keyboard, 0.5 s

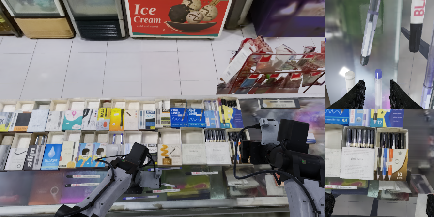R 310 710 243, -4 88 47, 100 2 4, 93. L -88 910 170, 6 100 5, 1 5 -100, 27. Camera 934, 1 88 48, 100 -1 0

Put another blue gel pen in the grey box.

L> a2 f12 s4 k3 j1
